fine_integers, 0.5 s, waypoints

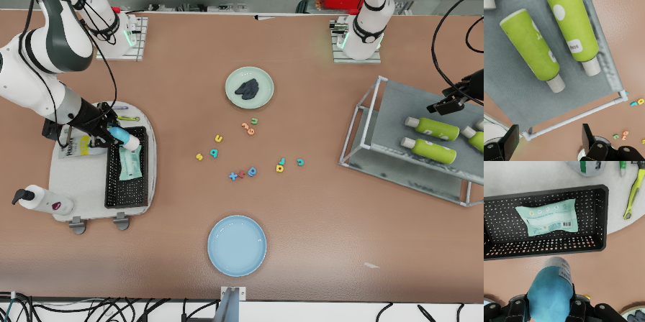R 526 -345 231, 0 34 -94, -100 1 0, 39. L 464 562 340, -21 -24 -95, 68 -73 3, 74. Camera 882 21 1035, -33 0 -95, 0 100 1
52636,-34469,23070,-20255,20450,3544,3936,46415,56240,34048,27597,10832,-4336,7375

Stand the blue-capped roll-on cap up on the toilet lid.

53582,-39861,22281,-20554,20693,3062,25,46692,63997,35036,29049,9537,-3375,7343
